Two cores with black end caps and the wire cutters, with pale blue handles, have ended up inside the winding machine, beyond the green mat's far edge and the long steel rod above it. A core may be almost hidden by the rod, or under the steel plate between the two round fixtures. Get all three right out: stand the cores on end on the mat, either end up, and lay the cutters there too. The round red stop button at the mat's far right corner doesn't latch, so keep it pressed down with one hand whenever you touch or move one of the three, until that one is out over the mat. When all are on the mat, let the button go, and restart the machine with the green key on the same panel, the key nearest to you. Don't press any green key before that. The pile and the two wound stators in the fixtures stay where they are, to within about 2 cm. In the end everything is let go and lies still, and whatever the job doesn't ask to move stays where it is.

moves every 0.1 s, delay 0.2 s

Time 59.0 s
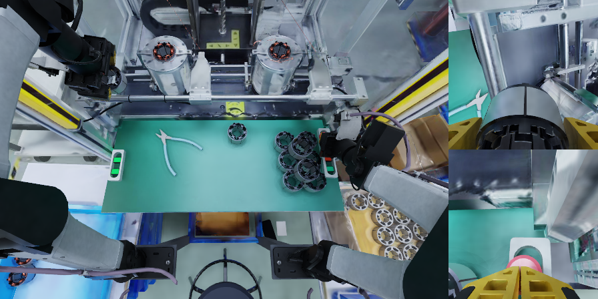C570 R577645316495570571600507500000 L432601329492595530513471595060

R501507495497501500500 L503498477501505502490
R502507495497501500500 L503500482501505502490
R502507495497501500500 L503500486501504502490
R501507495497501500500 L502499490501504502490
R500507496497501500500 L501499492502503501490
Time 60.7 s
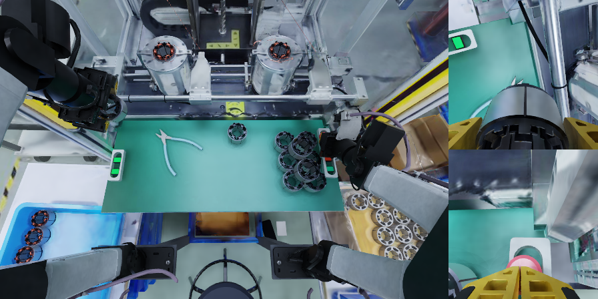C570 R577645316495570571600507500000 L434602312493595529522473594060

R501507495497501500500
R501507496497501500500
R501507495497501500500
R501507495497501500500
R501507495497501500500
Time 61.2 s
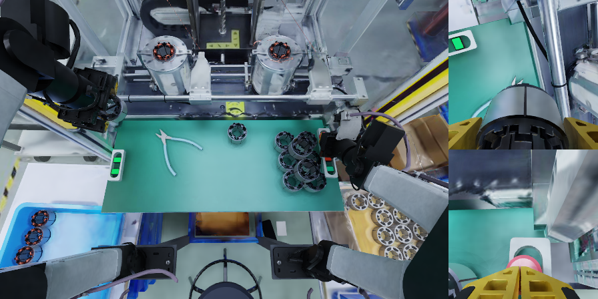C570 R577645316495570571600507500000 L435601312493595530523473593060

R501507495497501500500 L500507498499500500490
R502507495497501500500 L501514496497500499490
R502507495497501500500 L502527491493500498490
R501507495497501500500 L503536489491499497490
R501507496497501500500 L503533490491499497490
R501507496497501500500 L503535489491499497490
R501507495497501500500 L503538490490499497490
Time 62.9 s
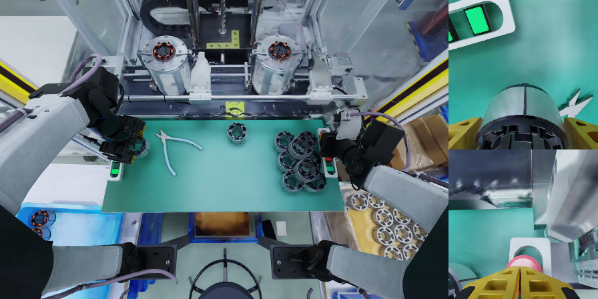C570 R577645316495570571600507500000 L437637301500600504523496597060

R501507495497501500500 L500521494494499498490
R501507495497501500500 L500518493494499498490
R502507495497501500500 L500517494495498499490
R502507495497501500500 L499517494495498499490
R501507495497501500500 L499518494495498499490
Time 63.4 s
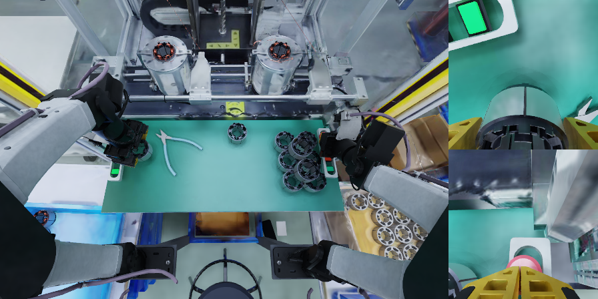C570 R577645316495570571600507500000 L438641301501600502523498597060

R501507496497501500500 L499517494494498499490
R501507495497501500500 L499516494494498499490
R501507495497501500500 L499514494495498499490
R501507495497501500500 L500512494495498499490
R501507496497501500500 L500511494495498499490
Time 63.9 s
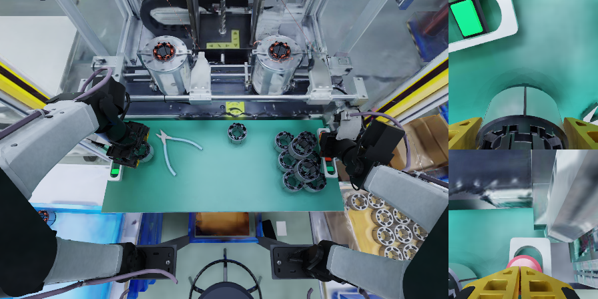C570 R577645316495570571600507500000 L438644301501600502523498597060

R501507495497501500500 L500510495495498499490
R501507495497501500500 L499510495495498499490
R502507495497501500500 L499510495495498499490
R502507495497501500500 L499508496496498499490
R501507495497501500500 L499504497
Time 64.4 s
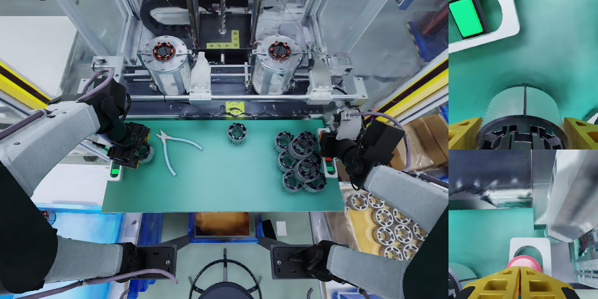C570 R577645316495570571600507500000 L438645300501600500523499597060

R501507496497501500500 L499501498
R501507496497501500500
R501507495497501500500
R501507495497501500500
R501507495497501500500
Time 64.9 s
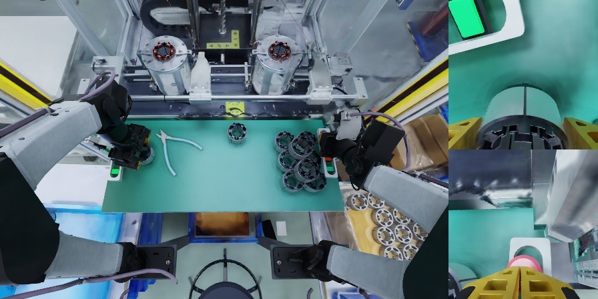C570 R577645316495570571600507500000 L438647300501600499522501597060

R501507495497501500500
R501507495497501500500 L500500500500500500532
R501507495497501500500 L500500500500500500532
R501507495497501500500 L500500500500500500525
R501507495497501500500
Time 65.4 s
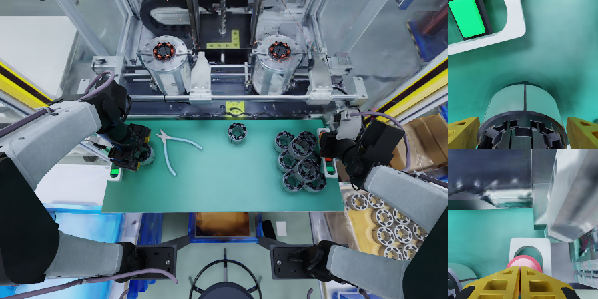C570 R577645316495570571600507500000 L438647300501600499522501598078

R501507495497501500500
R502507495497501500500
R502507495497501500500
R501507495497501500500
R500507496497501500500
R501507496497501500500
R502507495497501500500
R502507495497501500500
R501507495497501500500
R501507495497501500500
R501507496497501500500
R501507495497501500500
R501507495497501500500
R501507495497501500500
R501507495497501500500
R501502494497501500500 L500494500
R501497492497501500500 L500489500
R502488488496501500500 L499475501501502500500
R502479485495500500500 L499462506503503500500
R505477486493500499500 L499451511507506501500
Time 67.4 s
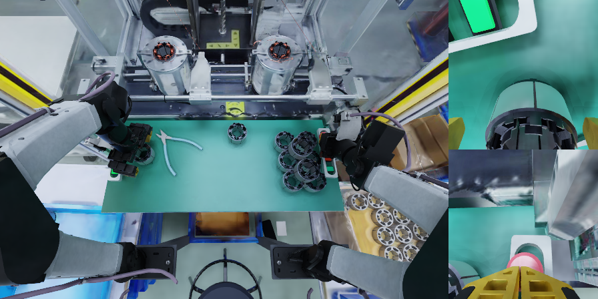C570 R577645314495572570600508500000 L438646297502600495522505598091

R507470492494498498500 L499446512510509502500
R506471499497497497500 L500455510510510502500
R507473498495496497500 L500456508510514504500
R508475493492495498500 L501454506510518506500
R508476499496496497500 L499463506509516506500
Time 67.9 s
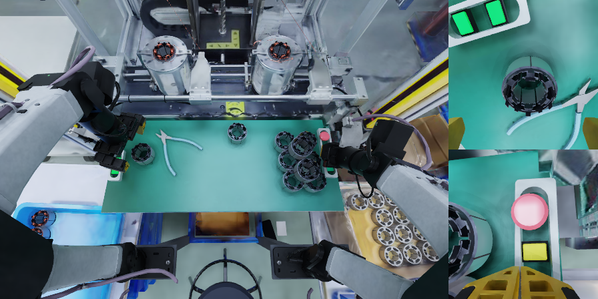C570 R576645303491585551599513496000 L438631298502600497526502597091

R509478499496496497500 L500460507511519507500
R511479497492496498500 L500458504510521508500
R513480502496497497500 L500465504509517507500
R515482504498497495500 L500463505511517507500
R513484502497497496500 L499466503509517507500
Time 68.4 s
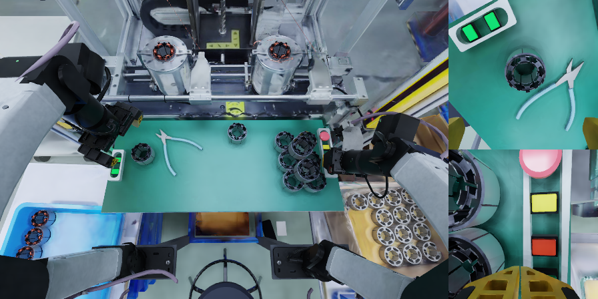C570 R574644294484594530598517497000 L438618299498600505543496590091

R513486501496497496500 L500465502509517508500
R514485506500498496500 L500471503508514507500
R514488508503498495500 L500474503507512506500
R513490509504499495500 L499477502506511505500
R511492508503499496500 L499477502506511505500
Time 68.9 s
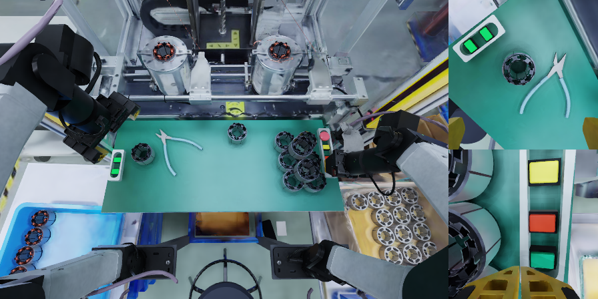C570 R575644290483597518598518497000 L438609299495599513556492582091

R511493507503499496500 L500477502506510505500
R510493506504499497500 L500478502507509505500
R510492507504499497500 L500481502506508505500
R509494506504499497500 L500481501506507505500
R508497506504499497500 L500481501506508504500
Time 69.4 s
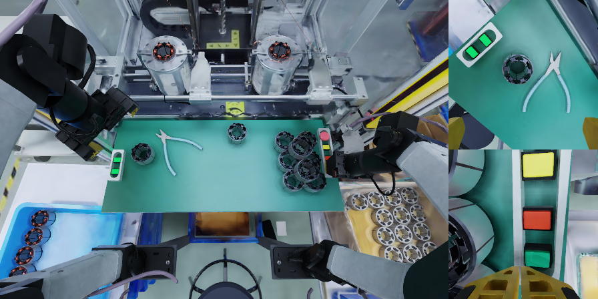C570 R576646289483597515598517497000 L438605299494598516563491577091

R508497506505499497500 L500481501506507504500
R507497504504499497500 L500483501505506504500
R506495503503499497500 L500485501504505504500
R507494505504499497500 L500487501504504503500
R507493505504499497500 L500488502504504503500
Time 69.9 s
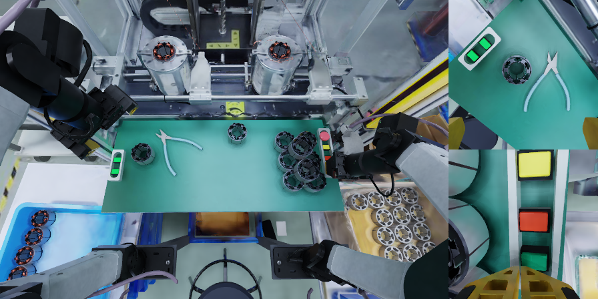C570 R576647289484597516599517498000 L438602299493598518566491575091

R507493505504499497500 L500489502504504503500
R505493505503500498500 L500489502504504503500
R504493505503500498500 L499491501503503502500
R504493505503500498500 L499493500502502502500
R503494505503500498500 L499497500
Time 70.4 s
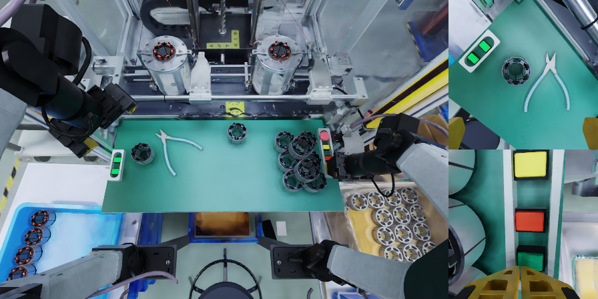C570 R577647289484597516599516498000 L439600300492598520568490573091

R503495504
R502496503
R501497502
R501498502
R501498502
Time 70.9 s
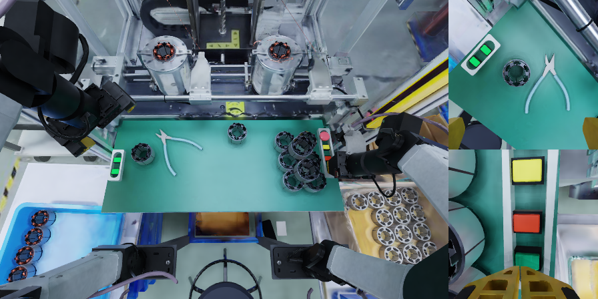C570 R577646289486597518599515499000 L438599300491597522569491571091

R501498502
R501498502
R501498502
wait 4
R501504500
R502507499
R503509499
R501512497
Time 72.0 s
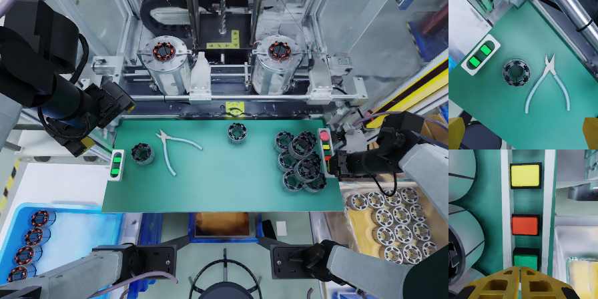C570 R578645290486597520599514499000 L438599300491597522569491571091

R498516495498499502500
R496519493497499502500
R494519491495499503500
R492519488494500504500
R492518488494500504500
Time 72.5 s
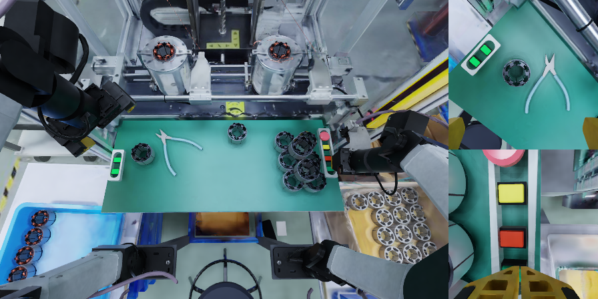C570 R581645293489596524599511499000 L438599300491597522569491571091

R492516488494500504500
R492516488495500504500
R492516488495500503500
R493513490496500503500
R496507495497500502500
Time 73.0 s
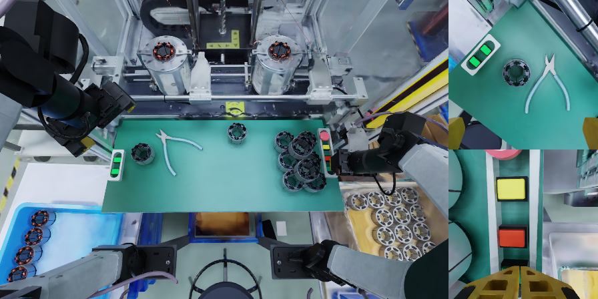C570 R580647292488597522599513499000 L438599300491597522569491571091

R498503498
R498502499
R498502499
R498502499
R498502499
R498502499
R498502499
R499502499
R499502499
R499502499
R499502499
R499494499
R499486499
R501469500
R506452507503500499500
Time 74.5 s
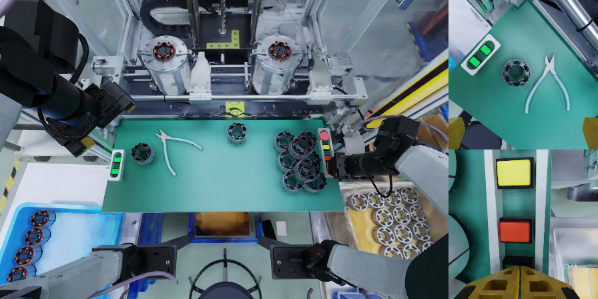C570 R579649289486597518599515498000 L438599300491597522569491571091

R509439512507500497518
R512431519511500495518
R510429517511500494540
R506431514510499495540
R505441512509499495540
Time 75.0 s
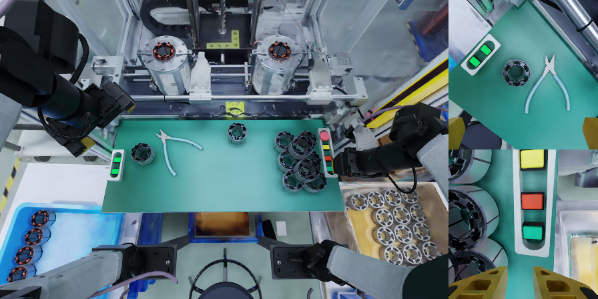C570 R578635287482598511598518497025 L438599300491597522569491571091

R504451512509500495540
R504465510508500496529
R503474508508500496512
R503479507507500497500
R502481506507500497500
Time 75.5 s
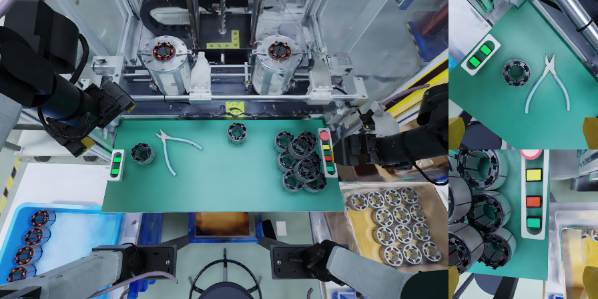C570 R579621289483598513598517497093 L438599300491597522569491571091

R502481507507500497500
R502481507507500497500
R502483505506500497500
R501489503504500498500
R500496501
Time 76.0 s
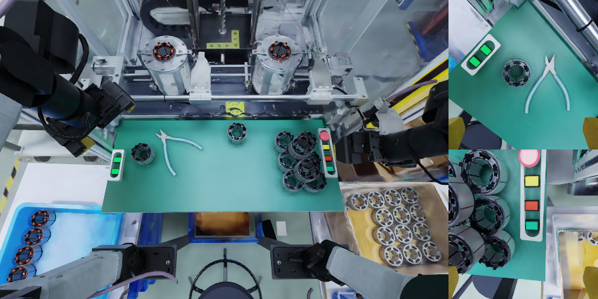C570 R579618290485597517599515498093 L438599300491597522569491571091

hold
hold
hold
R499505500500500500460
R499510500500500500460
R498518500500500500460
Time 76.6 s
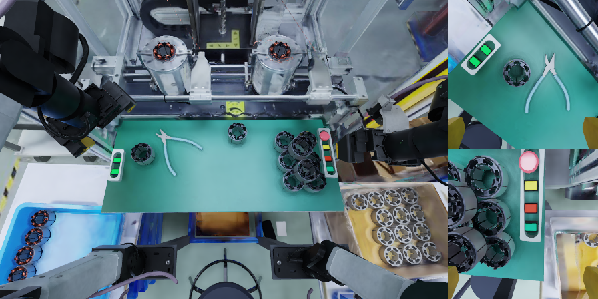C570 R579616290486597519599514498083 L438599300491597522569491571091

R496526497498500501460
R495535494497500502460
R495540494497500502478
R495545492496500502500
R494548492495500502500
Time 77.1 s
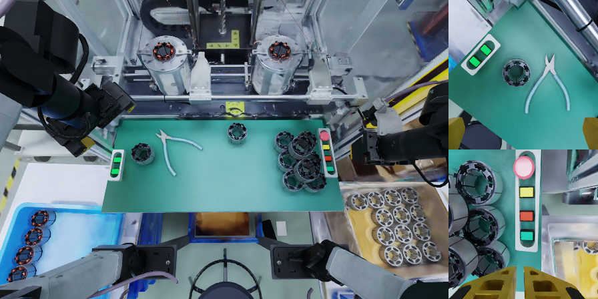C570 R580622292488597523599513498002 L438599300491597522569491571091

R494549491495500502500
R494548490494500503500
R494541489493499503500
R494536490494499503500
R495532491495500502500
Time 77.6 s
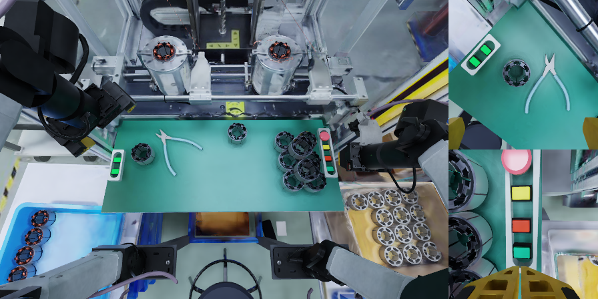C570 R580636292488596524599512499000 L438599300491597522569491571091

R494531489495500502500
R494527489494500503500
R494525489494499503500
R495523490495499502500
R494524489495500502500
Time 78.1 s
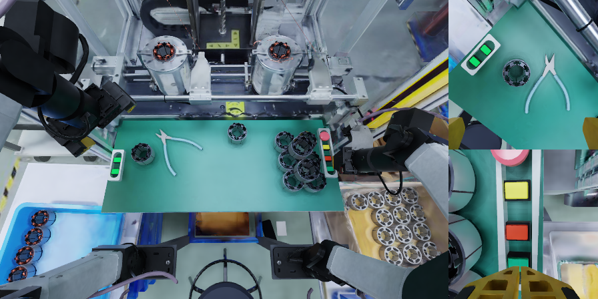C570 R580643292488597523599513498000 L438599300491597522569491571091

R494521489495500502500
R494522489495500502500
R494522489495499502500
R494521488495499503500
R494518488494499503500
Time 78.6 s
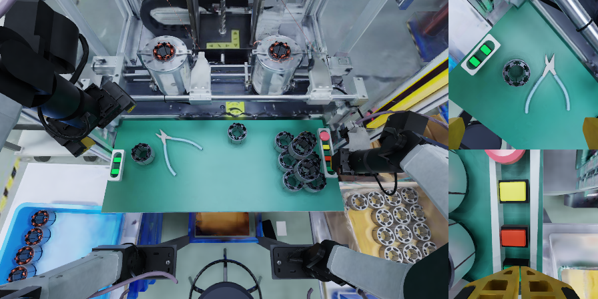C570 R580646293488596524599512498000 L438599300491597522569491571091

R494515489495500502500
R495514490495500502500
R495514490495500502500
R495514490496499502500
R496512491496499501500
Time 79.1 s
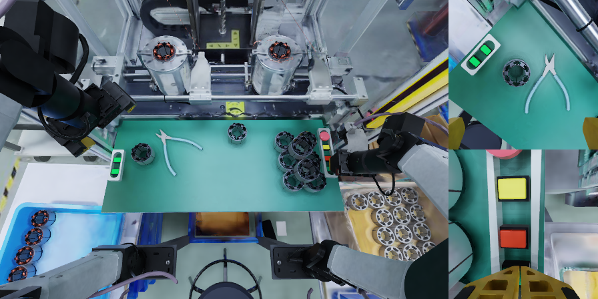C570 R580647292487597523599513498000 L438599300491597522569491571091

R497507494
R498505496
R498505496
R498505496
R498505496
R498505496
R498505496
R498505496
R498505496
R498505496
R498505496
R498497496
R499489496
R501471498
R504454502
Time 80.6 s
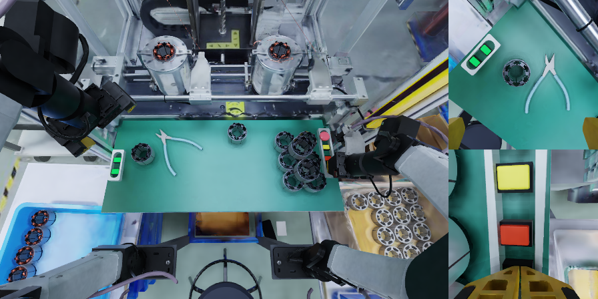C570 R579649290486597520599515498000 L438599300491597522569491571091

R508440510505500497517
R512434516509500495517
R510433515509500495540
R506435511507499496540
R505445511507499496540
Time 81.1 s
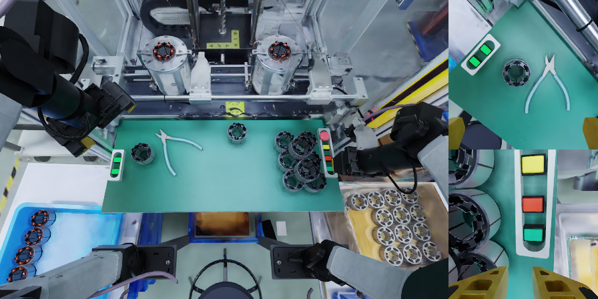C570 R577634288483598513598518497024 L438599300491597522569491571091

R505455510507500496540
R504469508506500496529
R503478506506500497512
R502483505505500497500
R502484505505500497500
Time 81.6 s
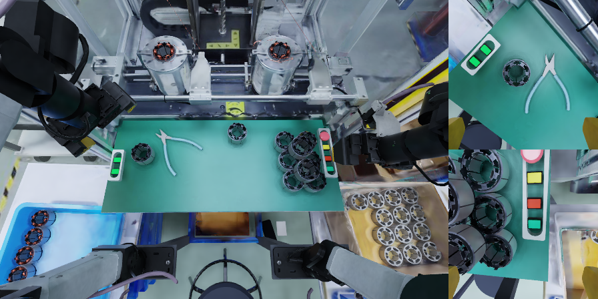C570 R578620289484597515598517497093 L438599300491597522569491571091

R502484505505500497500
R502484505505500497500
R502487504504500497500
R501492503503500498500
R501497501
